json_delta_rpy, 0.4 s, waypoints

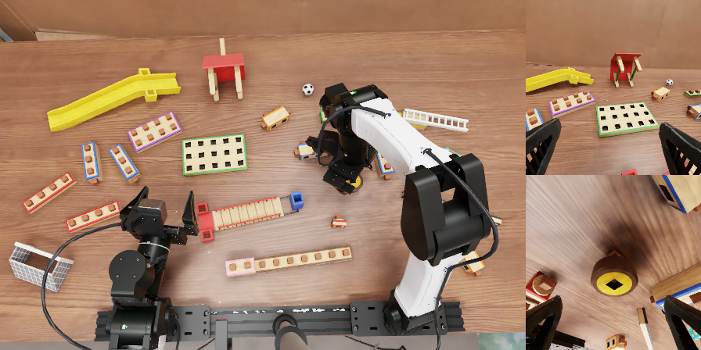R 310 -179 68, -16 -21 -96, 80 -60 0, 90. L 243 221 164, 98 -15 -15, -14 -99 4, 90. Camera 27 32 872, 34 0 -94, -2 -100 -1

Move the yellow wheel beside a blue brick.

{"right": {"position": {"x": -3.7, "y": -3.2, "z": -37.0}, "rotation": {"roll": 0.4, "pitch": 0.4, "yaw": -1.0}}, "left": {"position": {"x": 0.0, "y": 0.0, "z": 0.1}}}
